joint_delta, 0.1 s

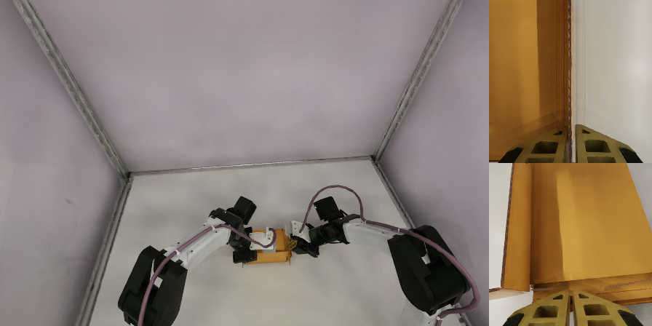R joints 16 107 58 -19 -44 -59, 330 -92 53, 7 74 -67, 99 -11 -1, 0. L joints -34 111 80 -48 18 55, 302 38 70, -2 -36 -93, -100 3 1, 1. Camera -41 63 884, 68 -2 -73, -7 -100 -3

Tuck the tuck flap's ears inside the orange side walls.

R501500495502510502500 L499496503494503503499
